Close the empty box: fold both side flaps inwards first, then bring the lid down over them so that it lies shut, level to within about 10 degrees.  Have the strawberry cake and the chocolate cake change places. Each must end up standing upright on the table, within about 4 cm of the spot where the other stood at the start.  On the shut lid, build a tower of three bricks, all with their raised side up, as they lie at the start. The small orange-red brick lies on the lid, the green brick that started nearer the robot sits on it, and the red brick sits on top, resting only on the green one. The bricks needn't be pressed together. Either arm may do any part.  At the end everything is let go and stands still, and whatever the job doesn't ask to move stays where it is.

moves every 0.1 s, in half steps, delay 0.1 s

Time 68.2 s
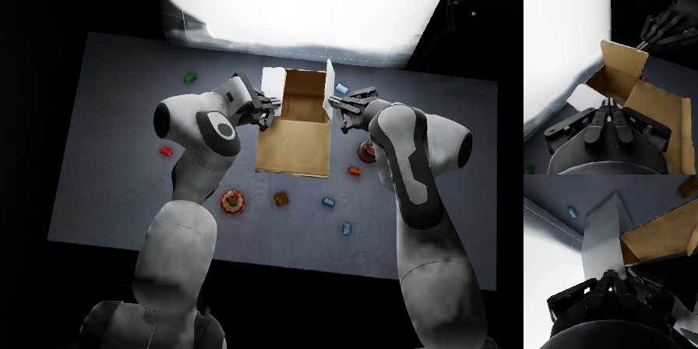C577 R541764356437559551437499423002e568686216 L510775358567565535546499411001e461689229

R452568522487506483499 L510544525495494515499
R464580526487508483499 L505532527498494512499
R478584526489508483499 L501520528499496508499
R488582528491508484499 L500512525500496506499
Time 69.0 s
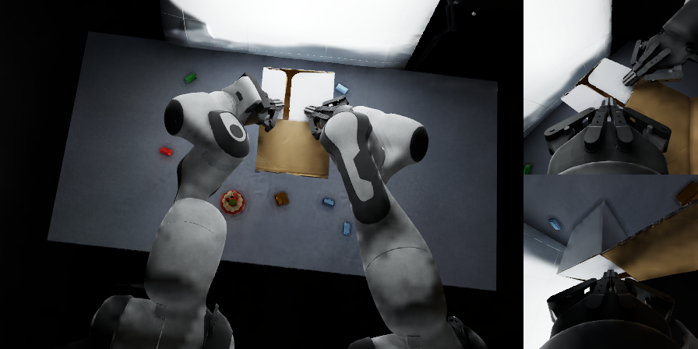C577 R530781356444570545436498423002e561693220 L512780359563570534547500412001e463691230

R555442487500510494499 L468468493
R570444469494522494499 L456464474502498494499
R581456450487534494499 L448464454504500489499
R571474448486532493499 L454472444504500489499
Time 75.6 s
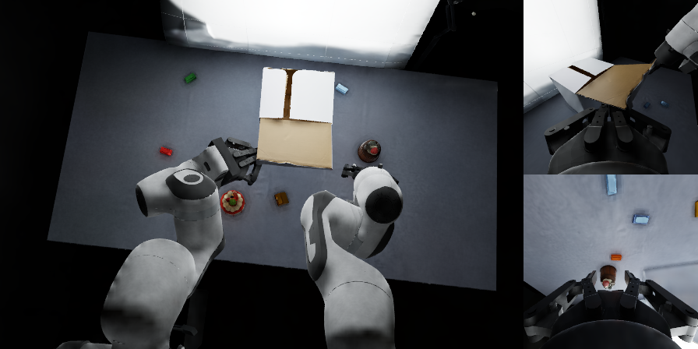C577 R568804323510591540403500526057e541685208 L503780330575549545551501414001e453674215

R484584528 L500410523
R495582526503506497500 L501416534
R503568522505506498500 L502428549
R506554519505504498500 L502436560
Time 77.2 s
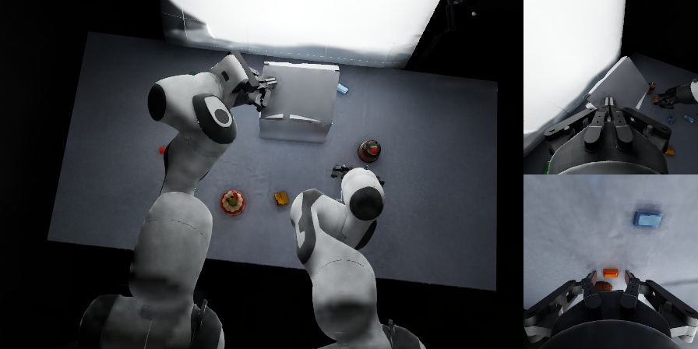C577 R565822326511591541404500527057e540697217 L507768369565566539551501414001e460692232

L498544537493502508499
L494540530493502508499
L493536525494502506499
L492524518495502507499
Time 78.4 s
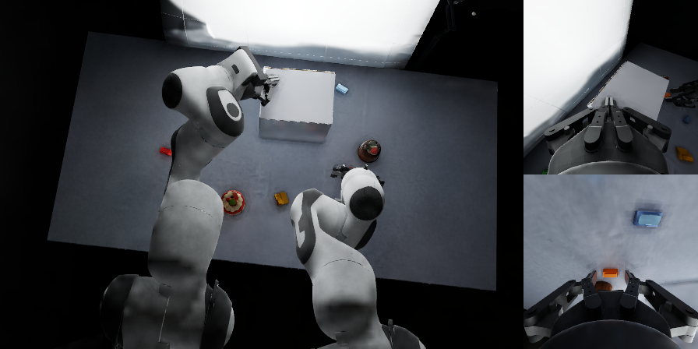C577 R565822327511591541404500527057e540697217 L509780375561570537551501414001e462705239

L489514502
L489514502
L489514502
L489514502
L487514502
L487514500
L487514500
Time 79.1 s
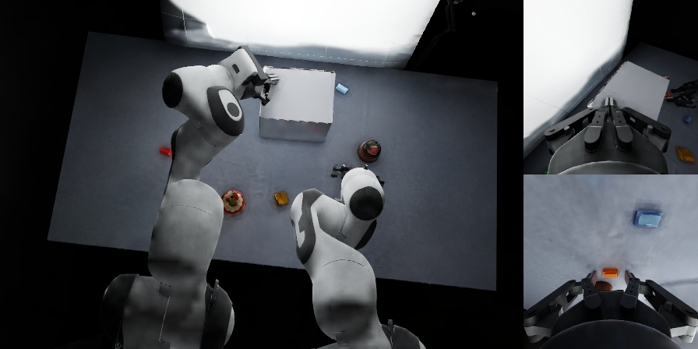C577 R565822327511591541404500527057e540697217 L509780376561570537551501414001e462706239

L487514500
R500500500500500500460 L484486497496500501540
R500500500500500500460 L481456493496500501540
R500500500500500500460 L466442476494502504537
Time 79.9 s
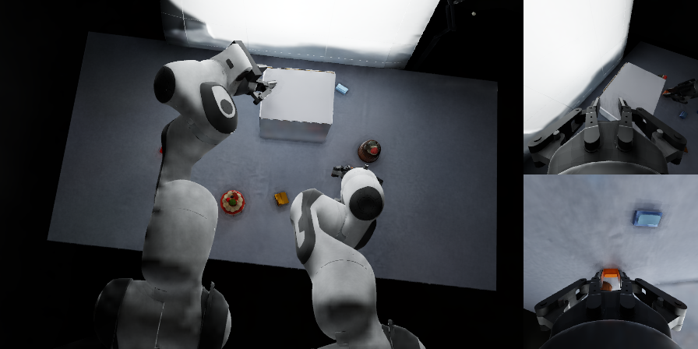C577 R565822327511591541404500527030e540697217 L503773374559572536550502414040e461701237

R501500498498500499470 L420492390490510509500
R498472499 L423502387492512510500
R498444499 L425508385492512510500
R490418505497488501490 L427514386492514510500
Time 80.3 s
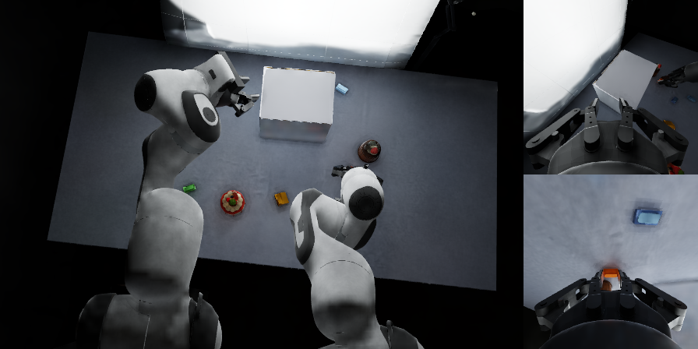C577 R565820327512590541404501527030e539697216 L493774366556576533549502413041e458692232

R481400506499478504490 L429518387492514510500
R472394507496464505490 L431522387493512508500
R473394505494456504490 L432524390493512508500
R473396503494452504490 L434524390495512509500
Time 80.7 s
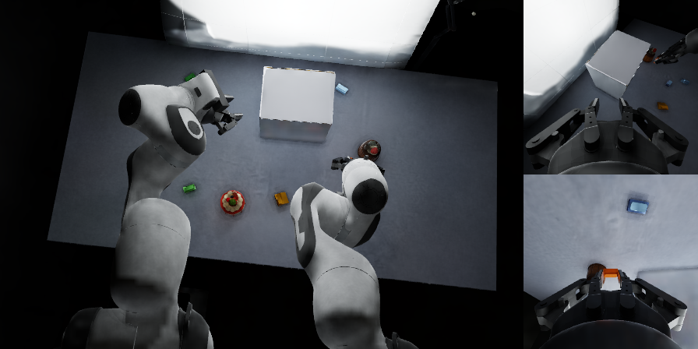C577 R562808331509590543401502517030e540691213 L483780355553580528545502411041e455686228

R471398505494450504490 L435522393495512509500
R468398506495448502490 L435522393495512509500
R467398510497446503490 L435522395497512509500
R466398514497446503490 L436522397497512509500
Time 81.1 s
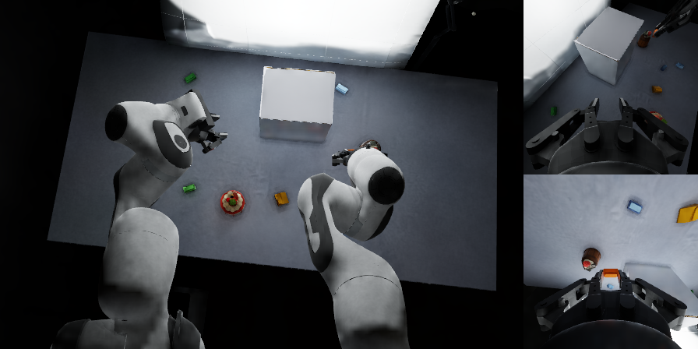C577 R558794333498590543400501493030e547683209 L473786345550583524542501409041e453682224

R467398516497446503490 L436522397497510509500
R468398519497446501490 L435522399497510509500
R469398521497446501490 L435524401499510510500
R466404524498444499490 L435524401499510510500
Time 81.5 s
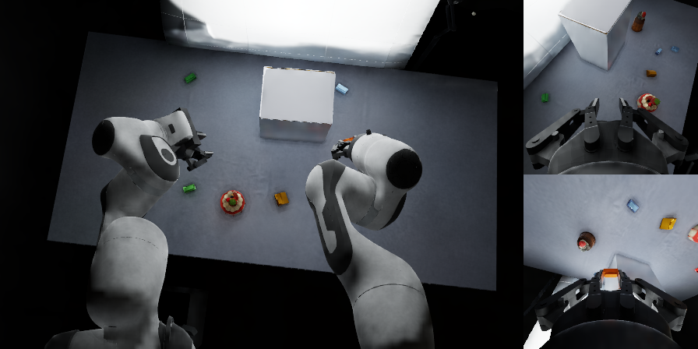C577 R553780337486590540405500468030e553679206 L464792335547586519538499408041e451679222

R462410529498442499490 L437524402499510510500
R455424537498442499490 L437524402499510510500
R449436544498442499490 L439524402499510510500
R445458555499442497490 L449534410499510510500
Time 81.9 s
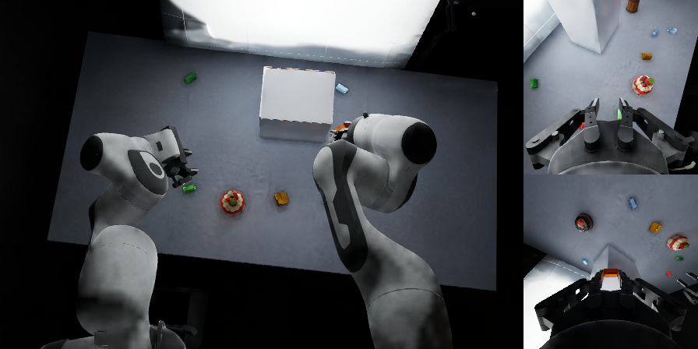C577 R546768340475590535418499443030e556678206 L454799325543589515535499406041e449677220

R441478566501442496490 L459546418499510508500
R440498576501444496490 L484560437500508506500
R438512582499446496490 L504572457503506503500
R439516585499446496490 L515580476
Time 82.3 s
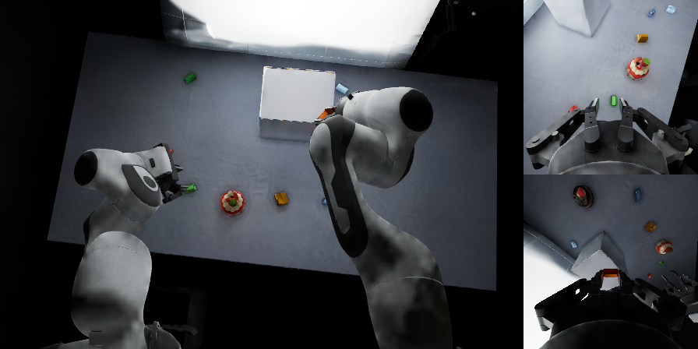C577 R535764347466590527437499422030e557685213 L448807317540591512532499405041e448677220

R440516587501448496490 L518584485
R465510570501464496490 L510560489
R478522564503472497490 L505546493
R487528555503476497490 L501530498
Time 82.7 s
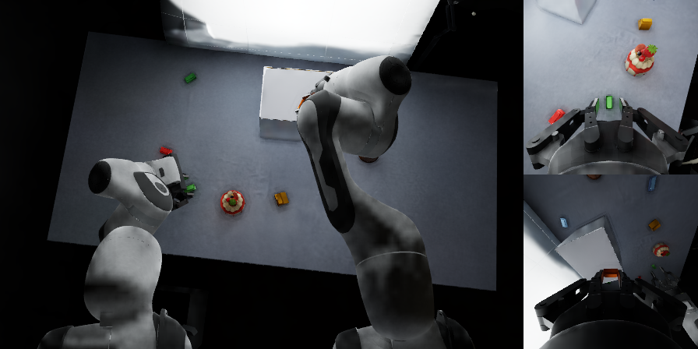C577 R525767355461591517456498410030e557700224 L451818314539591511531499405041e448681224

R493526544503480499490 L499520502
R502530537503486499490 L499510502
R514528528503494497490
R518522521e512544515
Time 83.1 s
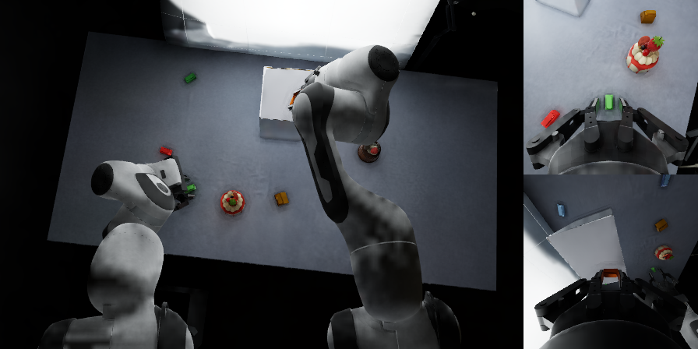C577 R521773359460591513465498406030e557714231 L450822314539591512531499405041e448684226

R521514514 L503496499
R519504511 L503496499
R519500513 L501496496
R519502513 L500496494
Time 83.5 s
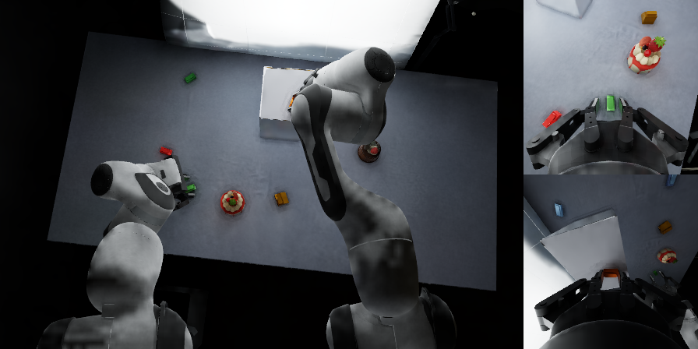C577 R521778359460591512466498406030e557718232 L451822315540591513531500405041e448684227

R519506513 L501498492
R519508513 L501498490
R518504515 L501496490
R518500515 L503496492
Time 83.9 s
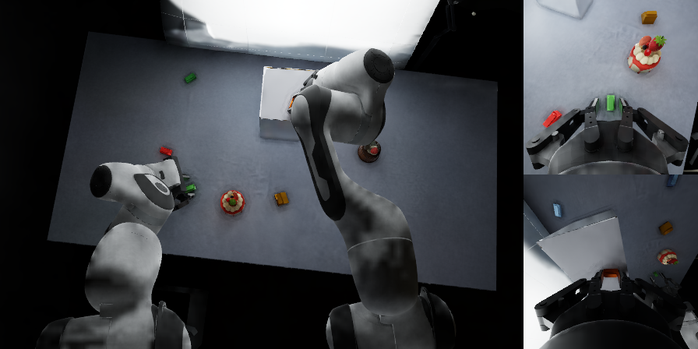C577 R521779359460591512466497406030e557719232 L450822315540590514531501405041e447684227

R519500513 L501494496
R519500513 L501492496
R519500513 L501492498
R519500513 L501494498
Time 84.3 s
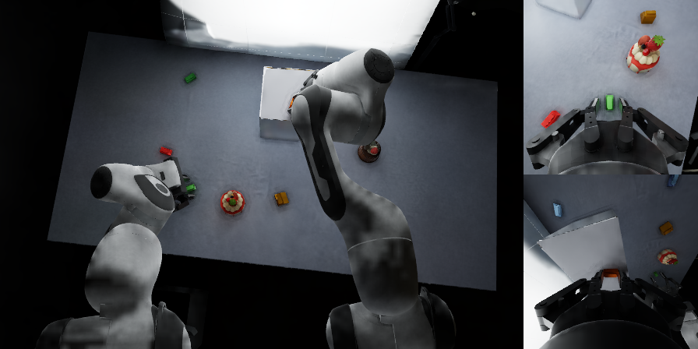C577 R521779360460591512466498406030e558719232 L451822314540590514531501405041e447684226

R518500510
R514500507
R508500503
hold
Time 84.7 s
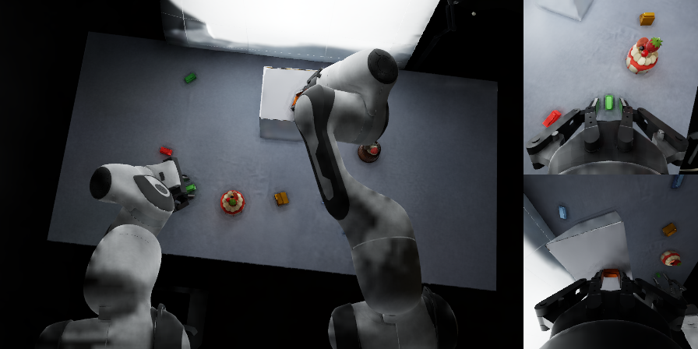C577 R523779361461591514465500406030e558719232 L451821314540590514531501405041e447683226

hold
hold
hold
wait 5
R498498499500500500540 L500502500497500501460
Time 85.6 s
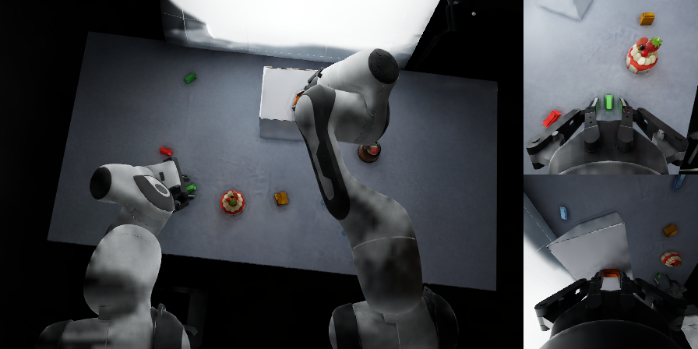C577 R523779361461591514465500406030e559719232 L451821314540590514531501405041e447683226

R498498499500500500540 L500502500497500501460
R498498499499500502540 L500502500497500501462
R500496500500500500540 L500502500497500501471
R502492501500500500537 L499502502497500501480
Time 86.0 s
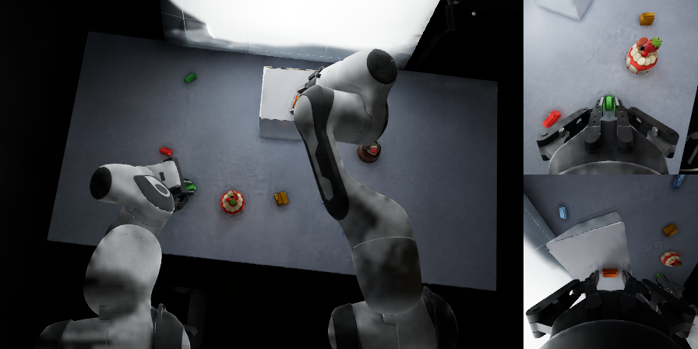C577 R523780361461591514466500406052e558719232 L451821314540590514531501405018e447683226

R504488501500500500528 L497502501497500501485
R504470501500500500519 L497502501498500499485
R502452501500500500510 L499502502500500500485
R515434494499504502500 L503474503
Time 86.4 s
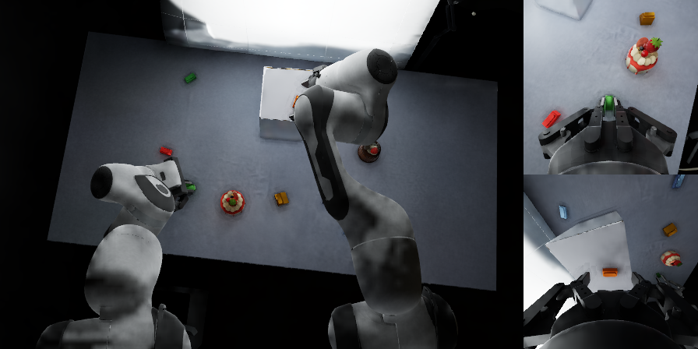C577 R523779361461591515466500406084e558719232 L451821314540591513531500405015e448683225

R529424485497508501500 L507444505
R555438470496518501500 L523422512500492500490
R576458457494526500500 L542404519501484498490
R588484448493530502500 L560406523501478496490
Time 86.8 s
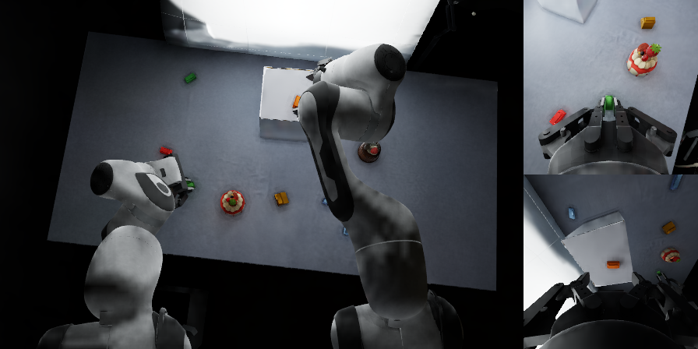C577 R526771362462591518463503407085e559713231 L451817316538591514533501406012e449681224

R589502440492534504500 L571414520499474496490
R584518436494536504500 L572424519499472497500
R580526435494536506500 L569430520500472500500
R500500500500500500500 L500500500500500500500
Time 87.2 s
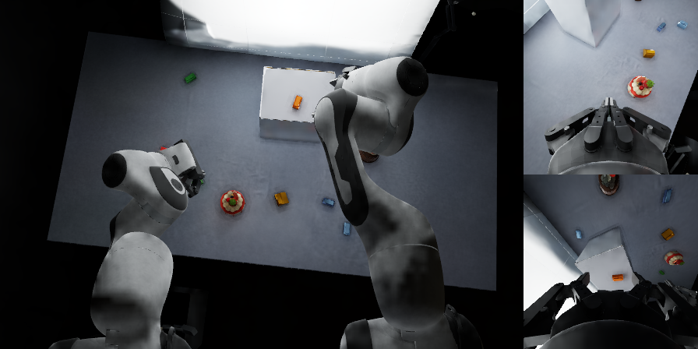C577 R539772358466591523450503413085e561701225 L462805321538591518544499410001e452677219

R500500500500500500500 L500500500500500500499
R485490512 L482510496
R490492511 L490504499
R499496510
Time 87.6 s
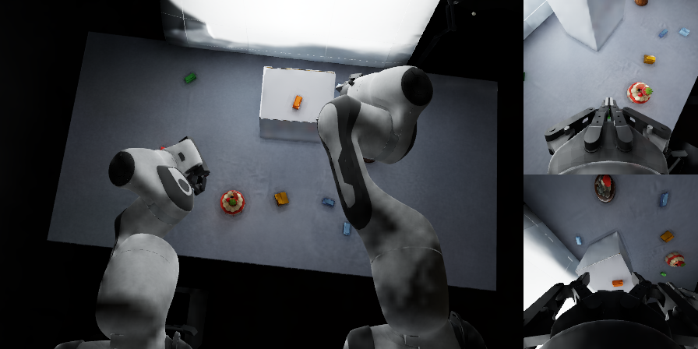C577 R540773356466591524448503415085e561697223 L464803321537591518547499412001e453676218

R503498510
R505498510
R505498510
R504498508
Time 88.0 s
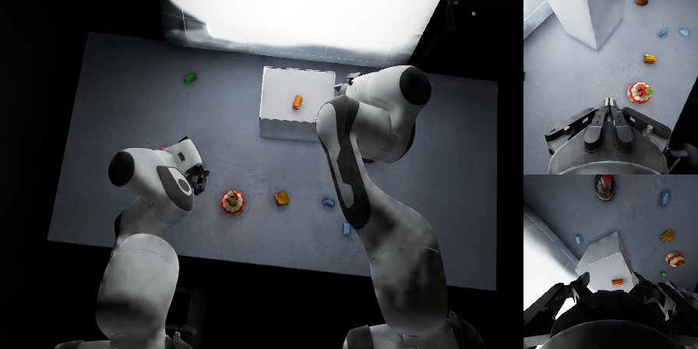C577 R540773357466591524448503415085e561698224 L464803321537591518547499412001e453676218

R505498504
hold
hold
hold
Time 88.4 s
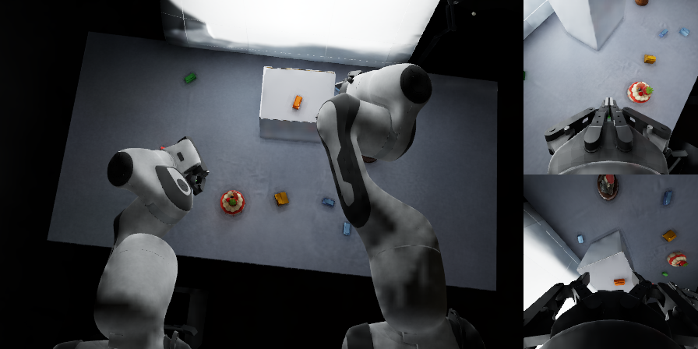C577 R540773358466591524448504415085e561699224 L463804321537591518547499412001e453676218

hold
hold
hold
hold
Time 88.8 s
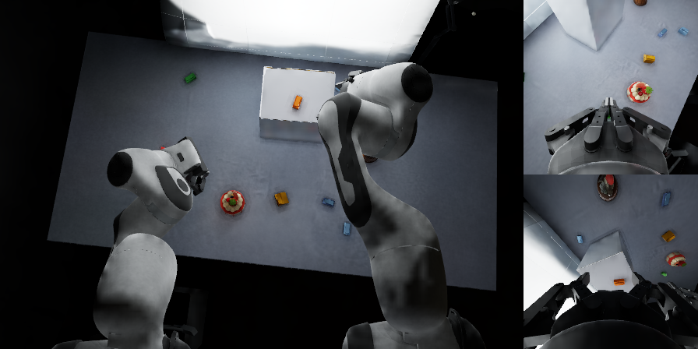C577 R541773358466591523448503414085e561699224 L463804321538591518546499411001e452676218

hold
R517504481499510504500 L474508489502502501540
R536506464495520507500 L448516480503504499540
R554518453495528507500 L443542476503504499538
R566526449498534506500 L450564474501502498529
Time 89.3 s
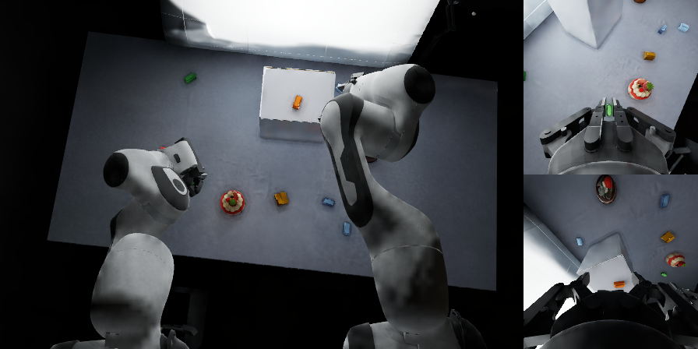C577 R543774357466591523446501416085e561698224 L460804321538591518544500410017e451677218

R569530448501536504500 L476582483501500498521
R568536445501536503500 L498592493501500498512
R566536444501536503500 L508584501
R566536444501536503500 L505574510
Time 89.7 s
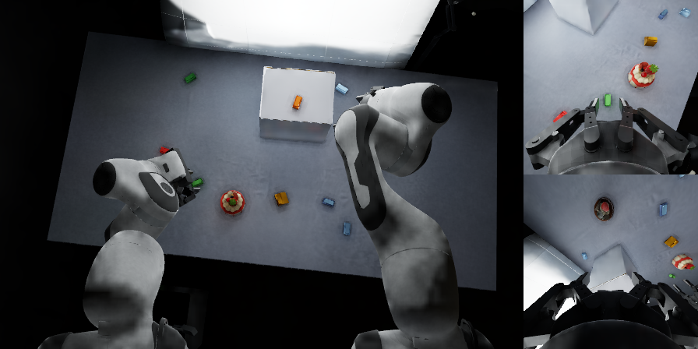C577 R554780353469591527435500424085e563693221 L455814316540590516542498409042e449679222

R566536444501538503500 L500550517505496504500
R565536446501538503500 L495530520505494504500
R563534448501536503500 L493516519505494504500
R555528451501532503500 L494510517506494502500
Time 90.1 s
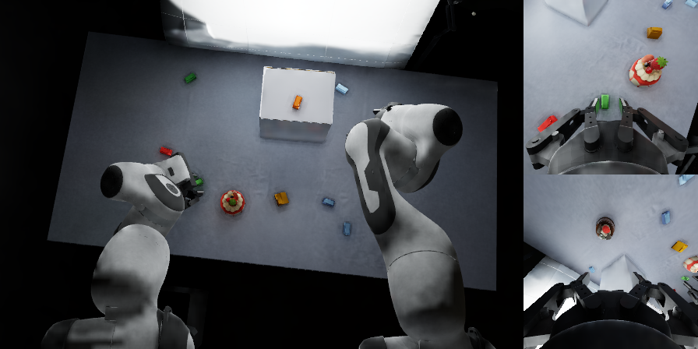C577 R564787348473591531424500435085e564690219 L456821316540590515541497409041e449683226

R545522456502528501500 L493508514506494502500
R529510466502522501500 L494510513505494504500
R521504469502520501500 L495510509503496503500
R518502472504518501500 L498508506
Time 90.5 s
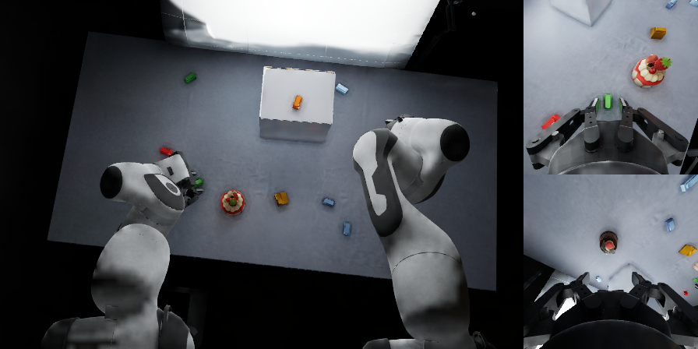C577 R571792344476591533418500442085e565689218 L456821317539590518543499410041e449683226

R517502474504518501500 L501506504
R517504474502516501500
R517504474502516501500
R517502476502516501500
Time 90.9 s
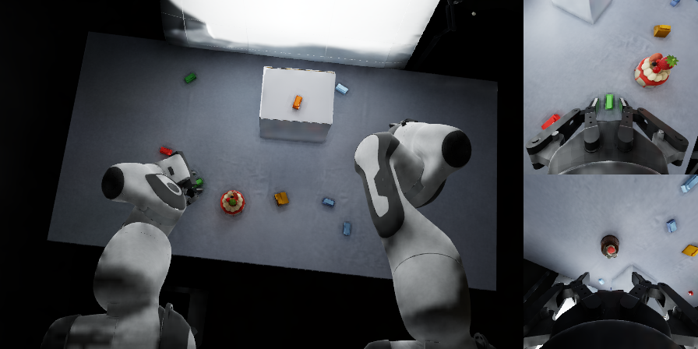C577 R574793343478591535416500446085e565688217 L455822318539590518544500410041e449684227

R517502476504516501500
R514502477504514501500
R510498478502512501500
R507496479502510501500
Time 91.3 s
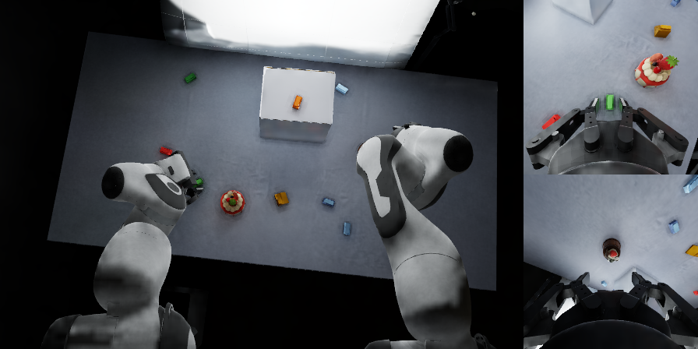C577 R576795342479591536414500449085e565688217 L455822318539590519544500410041e449684227

R502492482502508501500
R501492484502508501500
R501492484502508501500
R501492484502508501500
R500494483502506501500
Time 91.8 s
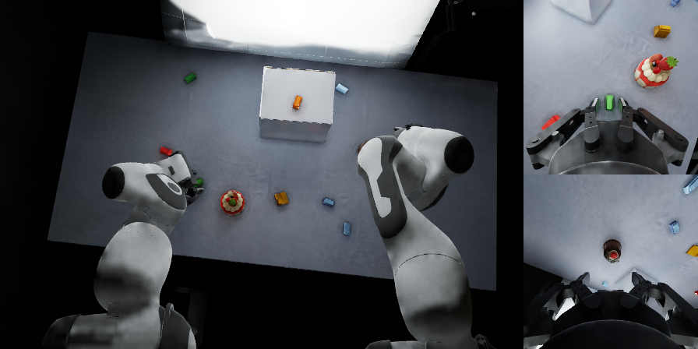C577 R577795342479591536413500450085e565688217 L456822318539590518543500410041e449684227

R496496486
R494498492
R495500496
R496502501
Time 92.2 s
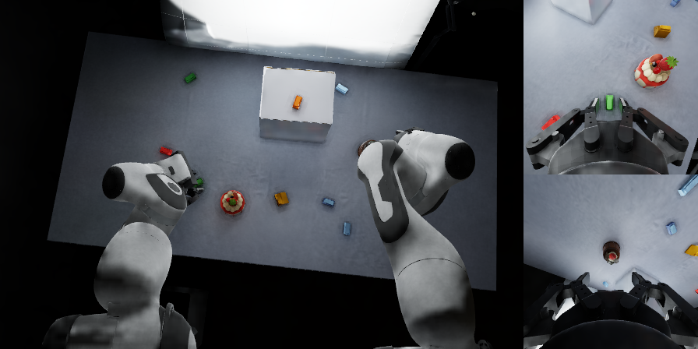C577 R577794339480591537412500452085e565686215 L456822318539590518543500410041e449684227

R499502504
R501502504
R501502504
R502502505
R502502505
R502502505
R502502505
R502502505
R502502505
R502502505
R502502505
R502502505
R501502504
R501502503
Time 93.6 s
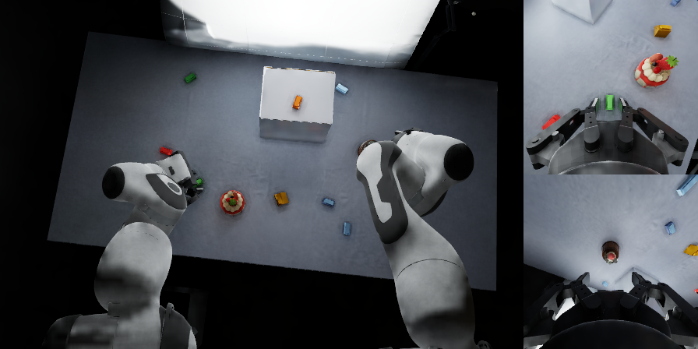C577 R576794339480591537412500452085e565685215 L455822318539590518543500410041e449684227

R501502503
hold
hold
hold
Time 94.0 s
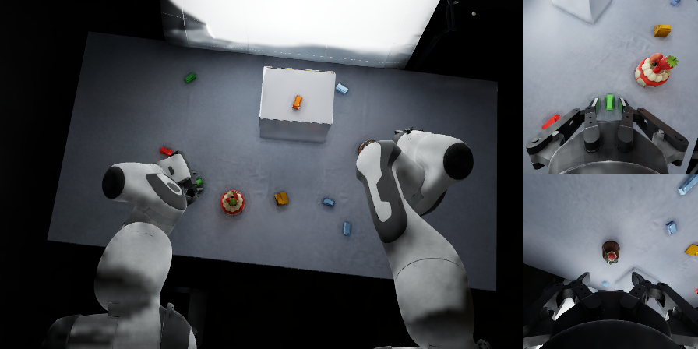C577 R576794340480591537412500452085e565686215 L455822318539590518543500410041e449684227

hold
hold
L501498498500500500460
L501498498500500500460
L501498498500500500462
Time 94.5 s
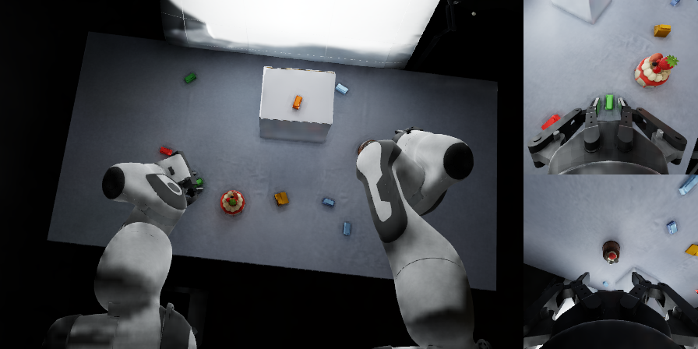C577 R577794340480591537412500452085e565686215 L455822318539590518543500410034e449684227

L500498500500500500471
L500498500500500500479
L500498500500500500485
L500498500500500500484
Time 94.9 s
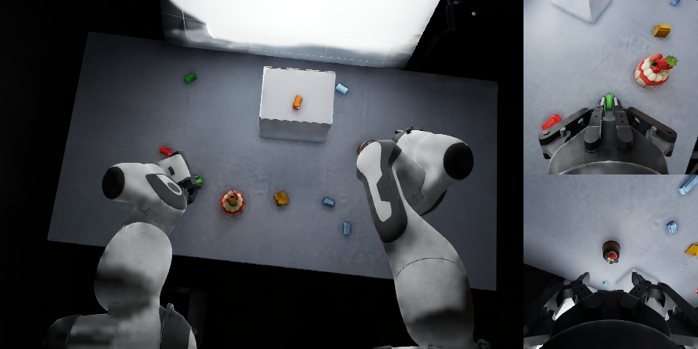C577 R577794340480591537412500452085e565686215 L456822318539590518543500410015e449684226

L500498500500500500484
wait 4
L504474501
L506446502
L521426507500494500490
L535414510498488499490
L549418513496482499490
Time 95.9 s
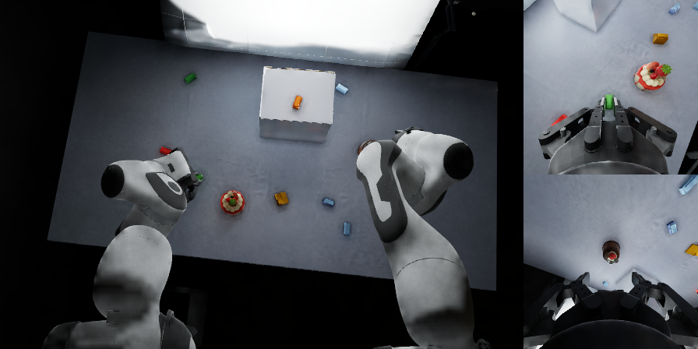C577 R577794340480591537412500452085e565686215 L457815320538590521545501411015e450681224

L559428514496480499490
L560438517496478501490
L559444520497476503490
L555446525499476504490
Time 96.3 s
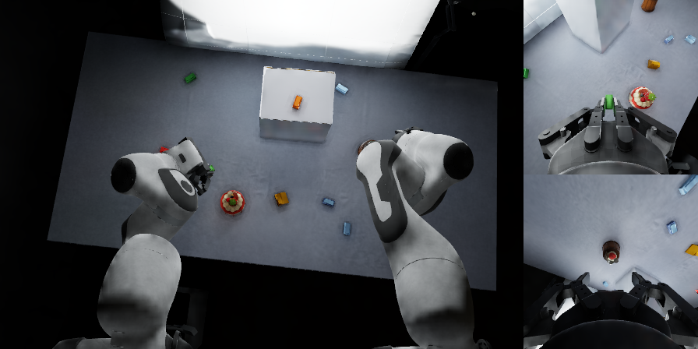C577 R577794340480591537412500452085e565686215 L466803323538590524554499416015e453676218

L554446527499474504490
L555444532499474504490
L553442535499474504490
L554442540501474504490
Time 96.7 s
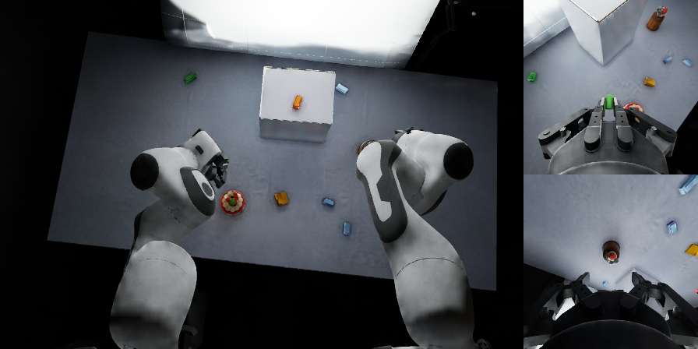C577 R577794340480591537412500452085e565686215 L476795326534590527564498423015e457674214

L555442542501474504490
L557442543501474504490
L556444545501474504490
L558446546501474503490
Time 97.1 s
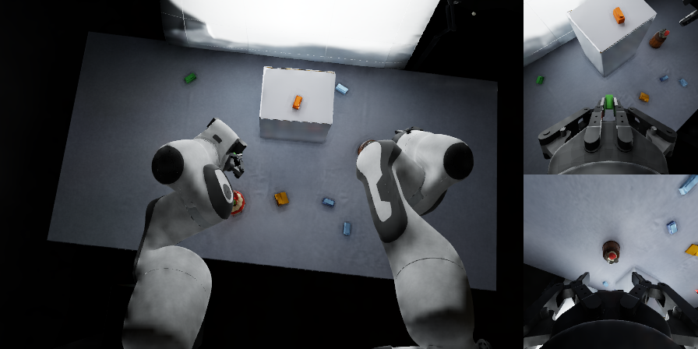C577 R577794340480591537412500452085e565686215 L485786330530590530573498432015e461673211

L560448548501474503490
L563454549501472503490
L566458553501472504490
L571468557501472504490
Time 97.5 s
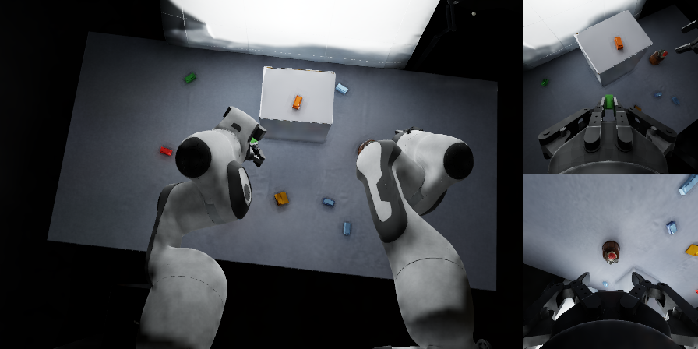C577 R577794340480591537412500452085e565686215 L495777334527590534581498442015e465672209

L575478560501472504490
L553496550500480506490
L548506551498482506490
L542510549498484506490
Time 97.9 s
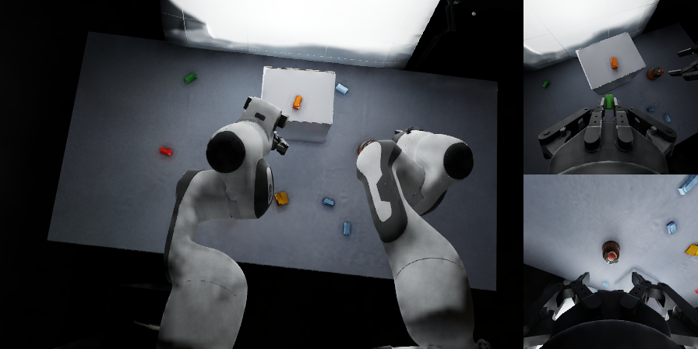C577 R577794340480591537412500452085e565686215 L506771338523590538588498452015e470674209

L541510548498484506490
L530510542498488506490
L527512539497490508490
L524514536497492508490
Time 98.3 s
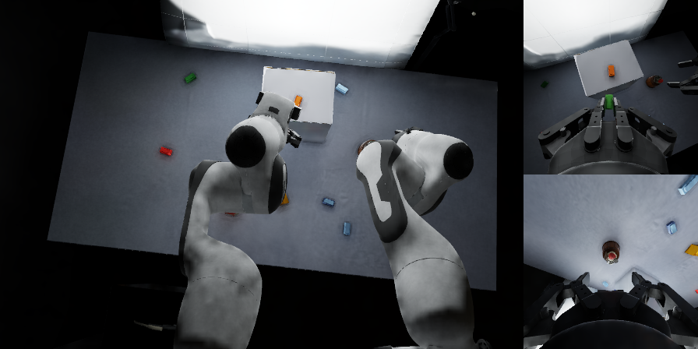C577 R577794340480591537412500452085e565686215 L512771341520590539591498458015e474677210

L522512535497492508490
L522512533498492506490
L521514531498492506490
L517514529498494506490
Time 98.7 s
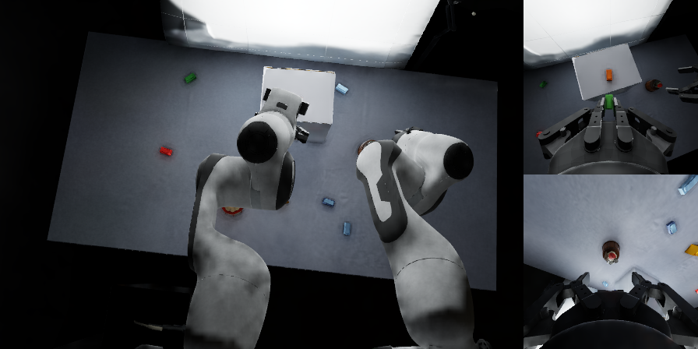C577 R577794340480591537412500452085e565686215 L516770343519590539592497462015e477679211

L517514529498494506490
L515514529497494508490
L510514527499496508490
L505514523499496508490
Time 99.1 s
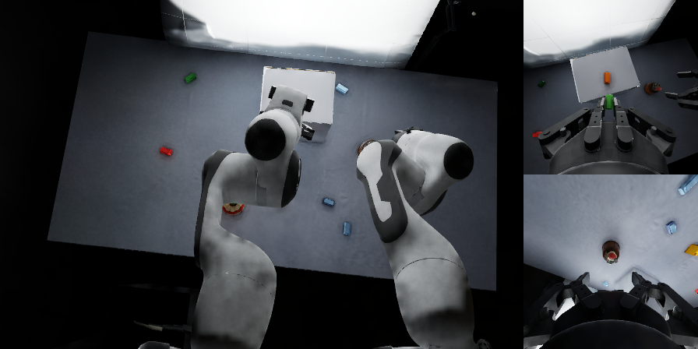C577 R577794340480591537412500452085e565686215 L518770345518590540593497464015e478680212

L501514522500498506490
L500514519498498506490
L498512518498498506490
L498512518498498506490
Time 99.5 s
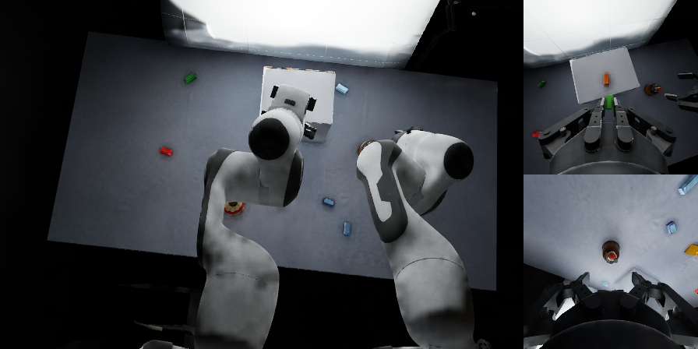C577 R577794340480591537412500452085e565686215 L519771345517590540594498465015e479681213

L500512517
L502510513
L501506509
L499502504
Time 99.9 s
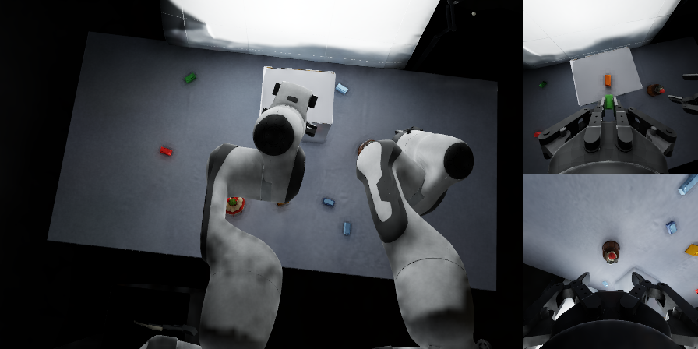C577 R577794340480591537412500452085e565686215 L519772347515591539594500466015e480683214

L497498501
L496496499
L496496499
L497498497
